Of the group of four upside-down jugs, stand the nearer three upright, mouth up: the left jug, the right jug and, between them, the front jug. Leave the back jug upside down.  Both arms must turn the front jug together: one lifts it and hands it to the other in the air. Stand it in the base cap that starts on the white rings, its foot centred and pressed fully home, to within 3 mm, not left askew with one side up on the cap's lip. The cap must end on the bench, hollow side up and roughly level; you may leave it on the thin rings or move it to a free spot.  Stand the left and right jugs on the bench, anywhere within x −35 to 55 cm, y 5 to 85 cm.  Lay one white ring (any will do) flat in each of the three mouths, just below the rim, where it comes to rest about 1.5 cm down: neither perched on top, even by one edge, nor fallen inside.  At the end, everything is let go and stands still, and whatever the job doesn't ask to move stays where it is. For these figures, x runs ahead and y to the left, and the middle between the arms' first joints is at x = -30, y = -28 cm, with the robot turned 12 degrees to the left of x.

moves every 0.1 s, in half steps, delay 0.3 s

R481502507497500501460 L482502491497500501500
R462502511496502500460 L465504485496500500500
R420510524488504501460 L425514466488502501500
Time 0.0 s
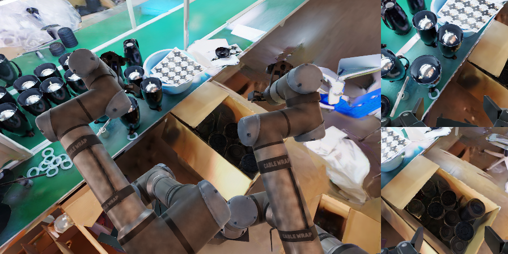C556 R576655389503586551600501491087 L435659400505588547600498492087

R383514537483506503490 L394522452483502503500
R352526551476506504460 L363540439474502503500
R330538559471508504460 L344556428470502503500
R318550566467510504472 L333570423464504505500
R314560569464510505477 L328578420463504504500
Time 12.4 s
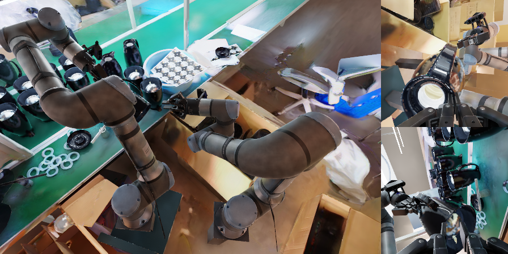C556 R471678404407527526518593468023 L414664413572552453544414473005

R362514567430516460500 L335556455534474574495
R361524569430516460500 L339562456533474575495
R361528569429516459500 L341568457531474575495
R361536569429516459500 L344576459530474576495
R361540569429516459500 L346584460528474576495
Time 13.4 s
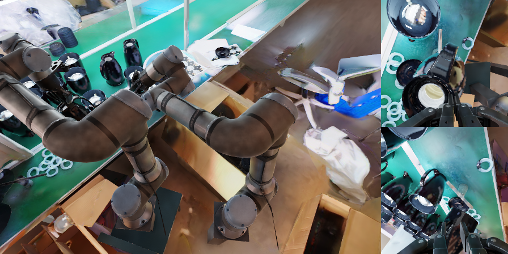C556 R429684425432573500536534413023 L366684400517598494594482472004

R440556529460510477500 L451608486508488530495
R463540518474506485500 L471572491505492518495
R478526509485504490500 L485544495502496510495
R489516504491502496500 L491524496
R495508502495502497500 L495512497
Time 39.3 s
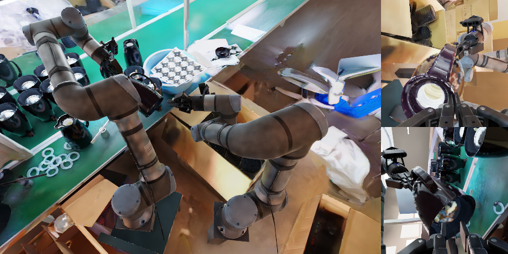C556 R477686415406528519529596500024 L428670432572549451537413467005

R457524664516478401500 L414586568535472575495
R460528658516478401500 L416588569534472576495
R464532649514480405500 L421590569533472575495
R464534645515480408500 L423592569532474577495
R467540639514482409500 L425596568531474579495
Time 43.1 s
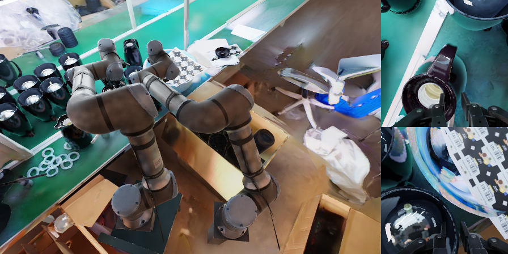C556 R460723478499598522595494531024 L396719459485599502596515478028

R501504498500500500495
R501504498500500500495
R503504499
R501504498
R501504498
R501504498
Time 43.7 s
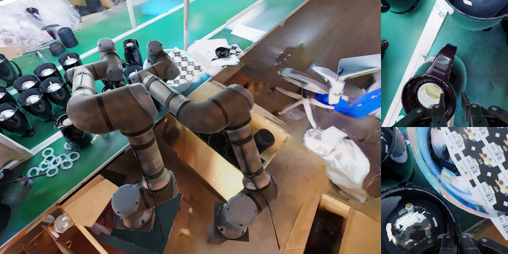C556 R460723478499598522595494530005 L396719459485599502596515478028

R504486491 L503480499
R505468485 L505462498
R514434462496502509495 L511422490
R519398442493506519495 L517388479
R524380423491512538495 L524360458496500485500
R531376408487518551495 L528342440494500471500
R535386399485522564495 L533346427488500450500
R537394396484526570495 L534352419486500436500
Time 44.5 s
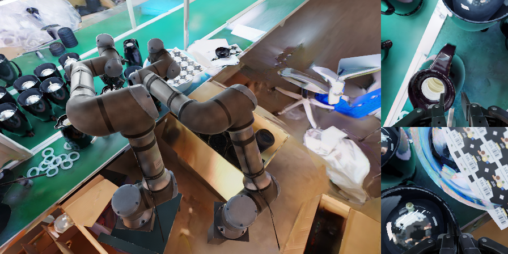C556 R461717474496598520595498530005 L396711457485599502596515478028

R538406392485526573495 L538366416483500425500
R538416392486526575495 L542378416482500421500
R539424390490526577495 L546388418482500416500
R539430390492526578495 L547398420481498415500
R542436389494526577495 L550406422481498414500
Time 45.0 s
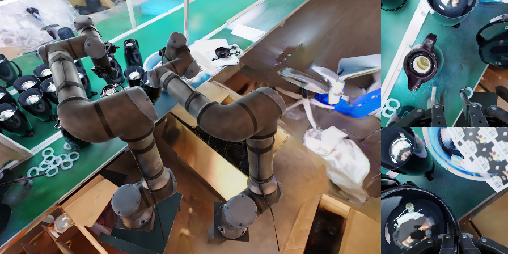C556 R465703461471595515595526519005 L400691448506600496597493478028

R543440387496526578495 L553410426481498414500
R544444386499526577495 L559416426481498414500
R545446382501526578495 L563422428481498414500
R547450378503526577495 L572428428481498414500
R551454376505526578495 L577432428481498414500
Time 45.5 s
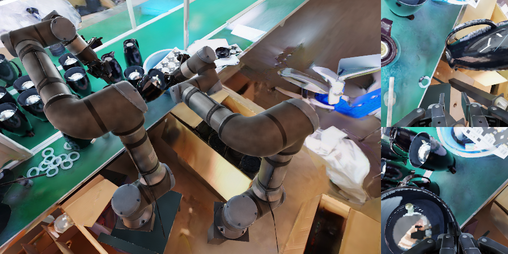C556 R471692444436574518576565503005 L408674435552584486582446481028

R554458368508526577495 L592438429481498414500
R557460363508524577495 L602444429481498414500
R560464356511524574495 L619456433482498418500
R560468351512522572495 L630468436483500425500
R553478370510518558495 L617480450486500440500
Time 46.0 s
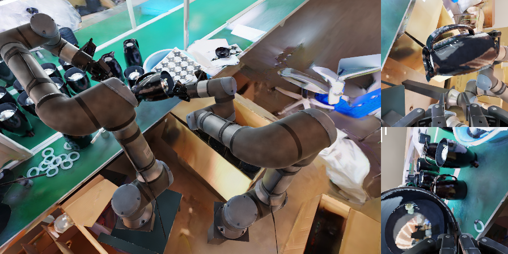C556 R478686426415543530544590495005 L420663423583552479550414488028

R544482390509514546495 L600488462490500455500
R532488424506510529495 L569494475493500472500
R520490454505506518495 L543498485496500485500
R512494475502504510495 L524498492497500492500
R506496487 L512500497
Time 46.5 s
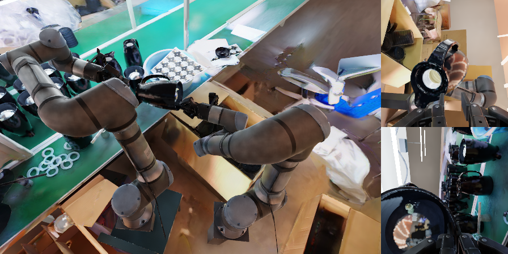C556 R486682407410512541512599497005 L437659414596517477517402496028

R503498495 L507500499
L504500500
hold
hold
hold
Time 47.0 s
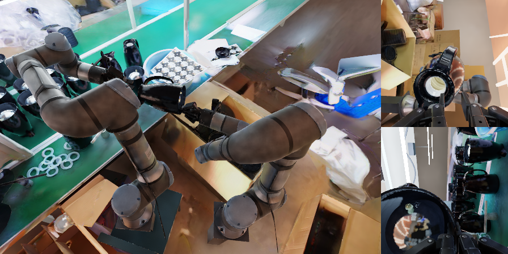C556 R488682403410506543506600498005 L441659413596512477512401497028

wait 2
L518502495500500496500
L537506491499500493500
L556504485498500490500
L570504483497500492500
L561502485498500495500
L548500487
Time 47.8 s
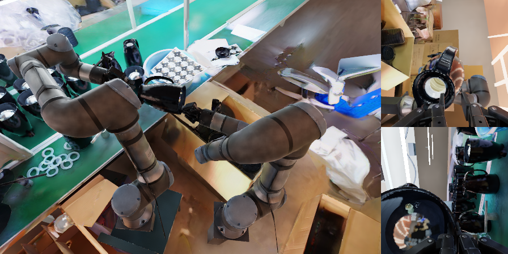C556 R488682402410506543505600498005 L443659413597511477510401498028

L530500492
L518500495
L510500498500500500471
L504500500500500500471
L502500501500500500471
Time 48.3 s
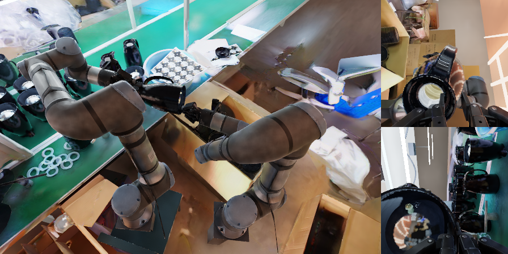C556 R488682403410506543505600498005 L451659411597507476507400499028

hold
L497502501500500500484
L497500501500500500493
L497500501500500500493
L497500501500500500493
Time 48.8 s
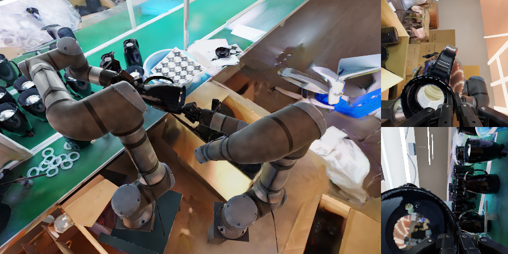C556 R488681403410506543505600498005 L452659410597507476507400499007

R500500500500500500514
R500500500500500500511
R500500500500500500511
R500500500500500500511
R500506500500500500508
R500512500 L500500500500500500494
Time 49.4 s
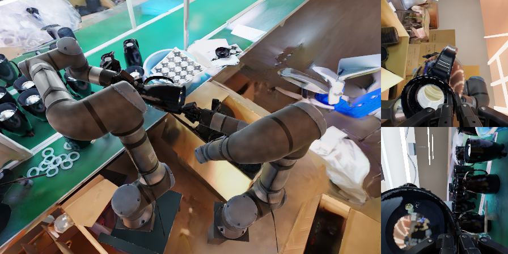C556 R488681403410506543505600498006 L452659410597508476507400499007

R518512495 L500500500500500500494
R536510490 L500500500500500500494
R576506490 L485500508
R611502491 L471502519
R627498516 L459520540503500512494
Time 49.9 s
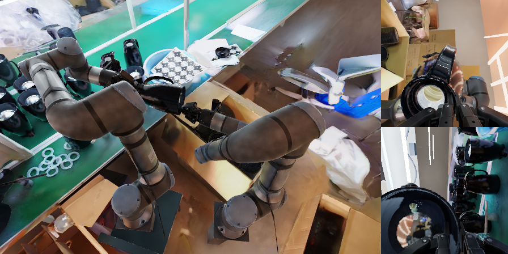C556 R488682402410505543505600499016 L452659411597508476507400499006

R636498540 L453538557506500525494
R615496551 L455556567510500545494
R593498551 L460568570514500558494
R562500538 L467574569516500568494
R537500524 L473576567518500573494
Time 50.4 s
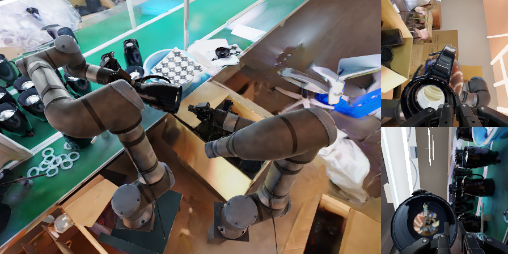C556 R503682404410505543505600499016 L448661415596512477512401497006

R520502514 L477574562518500577494
R510502507 L478572560518500577494
R505502504 L481574559520500578494
L481574558520500578494
L484574557520500578494
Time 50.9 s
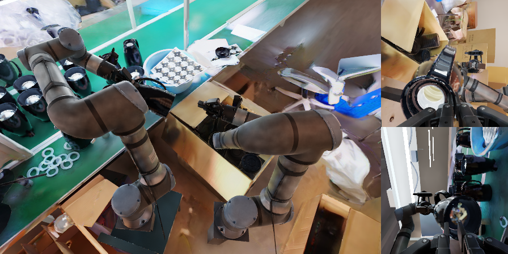C556 R513682409410505543505600499016 L443673424586546478545411490006

L485574555520502578494
L485576555520502578494
L486576553521502577494
L486578553523502577495
L487580551523502577495
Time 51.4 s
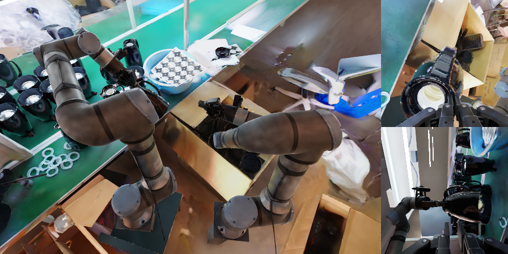C556 R513682409410506543505600498016 L440685433560578484576438481005

L487582549523502577495
L488584548523502577495
L488588543524500576495
L490590540523502573495
L492582530518500555495
